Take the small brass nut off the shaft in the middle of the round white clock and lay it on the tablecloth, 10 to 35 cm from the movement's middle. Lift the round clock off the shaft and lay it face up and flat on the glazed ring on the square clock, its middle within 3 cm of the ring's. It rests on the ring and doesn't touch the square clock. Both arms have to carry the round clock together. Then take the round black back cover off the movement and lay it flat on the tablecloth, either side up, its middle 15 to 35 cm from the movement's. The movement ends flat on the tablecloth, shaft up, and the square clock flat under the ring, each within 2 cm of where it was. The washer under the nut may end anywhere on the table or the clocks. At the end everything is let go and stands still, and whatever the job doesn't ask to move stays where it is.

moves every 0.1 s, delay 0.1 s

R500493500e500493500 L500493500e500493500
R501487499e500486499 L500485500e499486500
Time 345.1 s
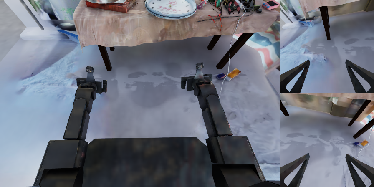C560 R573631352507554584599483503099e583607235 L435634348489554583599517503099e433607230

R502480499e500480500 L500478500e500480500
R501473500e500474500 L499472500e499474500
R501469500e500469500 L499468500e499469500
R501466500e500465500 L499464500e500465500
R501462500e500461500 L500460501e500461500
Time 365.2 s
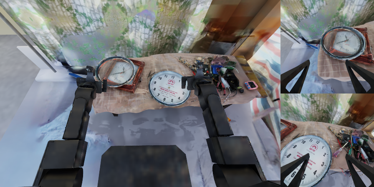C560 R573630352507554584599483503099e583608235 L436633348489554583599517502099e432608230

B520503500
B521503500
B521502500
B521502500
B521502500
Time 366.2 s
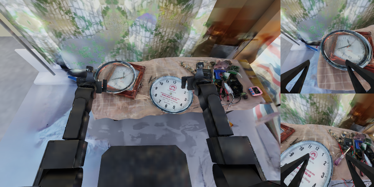C560 R573630352507554584599483503099e583608235 L436633348489554583599517502099e432608230

B521502500
B521502500
B521502500
B520503500
B520503500
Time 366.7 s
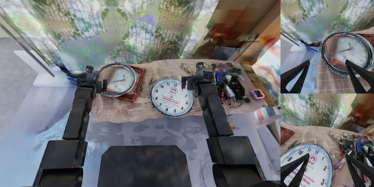C560 R573630352507554584599483503099e583608235 L436633348489554583599517502099e432608230

B520503500
B520502500
B521502500
B521502500
B521503500
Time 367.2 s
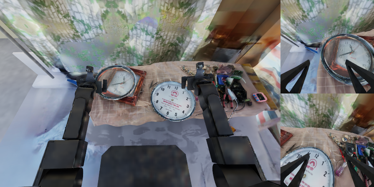C560 R573630352507554584599483503099e583608235 L436633348489554583599517502099e432608230

B521503500
B520503500
B520502500
B520502500
B520502500
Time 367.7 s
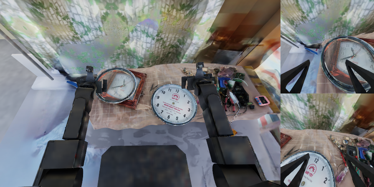C560 R573630352507554584599483503099e583608235 L436633348489554583599517502099e432608230

B521502500
B521503500
B521503500
B521503500
B521503500
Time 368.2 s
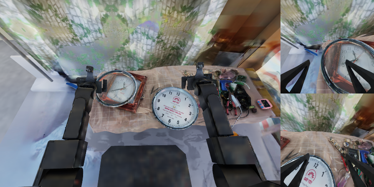C560 R573630352507554584599483503099e583608235 L436633348489554583599517502099e432608230

B520502500
B520502500
B520502500
B520502500
B521503500
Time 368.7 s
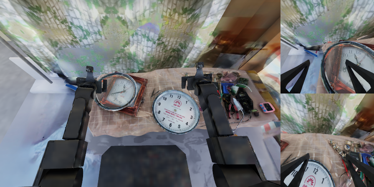C560 R573630352507554584599483503099e583608235 L436633348489554583599517502099e432608230

B521503500
B521503500
B521503500
B515502500
B510501500
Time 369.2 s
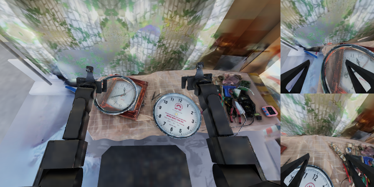C560 R573630352507554584599483503099e583608234 L436633348489554583599517502099e432608230

B506501500
hold
hold
hold
R498501497498500500500 L502499500
R497503494496500501500 L503500499498500500500
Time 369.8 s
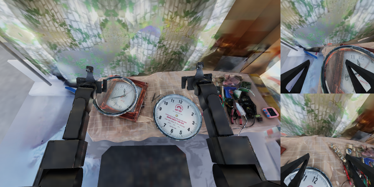C560 R573631352507555583599483503099e583608235 L436633348489554583599517502099e432608230

R492506487491501502491 L506501498496500499495
R489510479487501502491 L510500498495500498495
R484513474485500503487 L516500497493500497490
R483515472484501503492 L521500497491500496493
R481514472484501504488 L523500498490500496488
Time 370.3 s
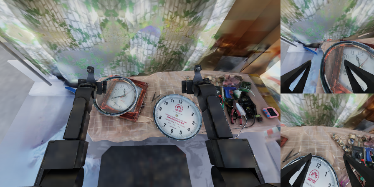C560 R571637341508574567599486503082e581608233 L437637344488566574599515502087e434608231

R479514472483500504492 L523498500491500495492
R481514473483500504488 L525495502492500495487
R482514473483501504492 L525496501491500495492
R481514472483501504488 L526497501491501496488
R481515471483500504492 L525497501491500496492
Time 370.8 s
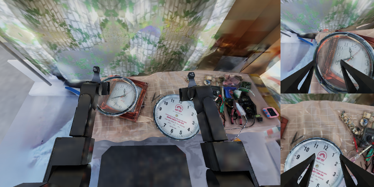C560 R564645327506592538600492503062e577609231 L445640340492581558600509502066e439609234

R482516472483500504488 L525497501491500495487
R482517471482501503492 L526498500491501495492
R482518473483501503488 L524499501491500496489
R484516477485500503492 L521500501492500496493
R489513481488500502500 L518501502494501497500
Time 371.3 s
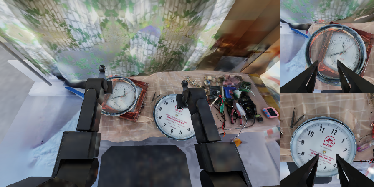C560 R558652314502600510600498503042e573610231 L453641337496590543600503503046e443609238

R492513488493500501500 L514501502495501498495
R493513492496500501500 L513500502496501498495
R493513492496499501500 L514499504497501498500
R494511493496499501500e504498501 L513499504498501498500
R495508494497499501500e505498501 L511499504e498497508
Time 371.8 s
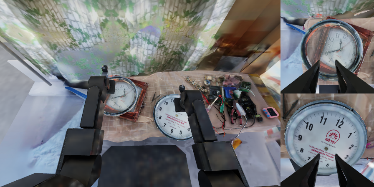C560 R555657310500600502600500502042e571610231 L456641336498593538600501503041e445609241

R499507497 L510499503e496497508
R504508498 L506498503498502500500
R504509498 L500498504
R504509498 L499498506
R503506498 L499498504
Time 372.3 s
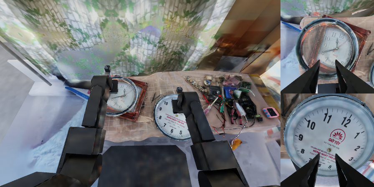C560 R554660310500600501600500503042e572610231 L459642336500593536600499502041e445609242

R503503498 L499499503
R503501499 L499499504
R503501499 L499499504
R503501499 L499499503
R503501499 L500498503
R501500500 L499498504
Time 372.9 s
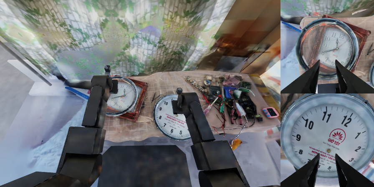C560 R555661309500600501600500503042e572610231 L459642336500593536600499503041e445609242

L499498504
L500498504
L499498504
L499498504
L499498504
L499498504
L500498504
L499498503
L499499502
hold
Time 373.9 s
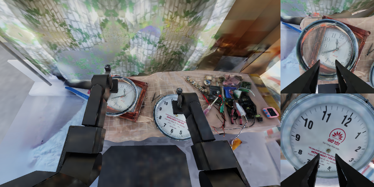C560 R555662309500600500600500503042e572610231 L459642337500593536600499502041e445609243

hold
hold
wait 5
R501504497500500500493
R502508495500500500493
R502508494
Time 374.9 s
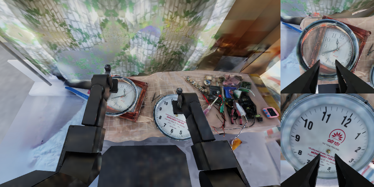C560 R555662310500600502600500503035e572610231 L459641337500593536600499502041e445609243

R501509493
R501508494
R500508495
R501508496
R500509496
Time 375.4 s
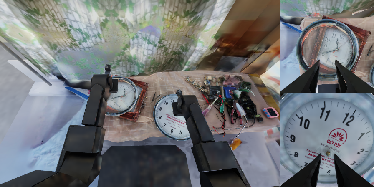C560 R556666309501600501600499503035e573610231 L459641337500593536600499502041e445609243

R500507497
R500503497
hold
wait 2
R499500499500501500495
R500500499500501500495
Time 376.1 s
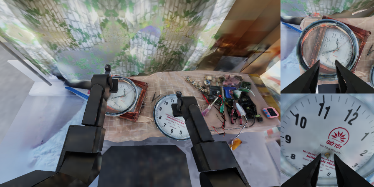C560 R556668308501600501600499503033e573610231 L459641337500593536600499502041e445609243

R499500499500500500492
R499500499500500500494
hold
hold
hold
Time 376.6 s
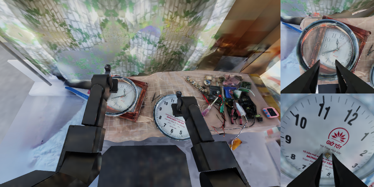C560 R556668308501600501600499503025e573610231 L459641337500593536600499502041e445609243

R499500498
R499500499500500501495
R499499499500500501495
R499499500500500500490
R499499500500500500490
R499499500500500500492
R500499500500500500494
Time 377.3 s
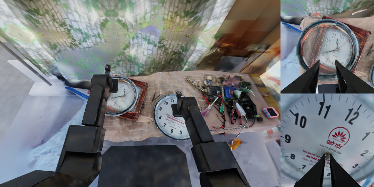C560 R556668308500600501600500503012e573610230 L459641337500593536600499502041e445609243

R499499500500500500495
R499499500500500500495
R499499500500500500505
hold
hold
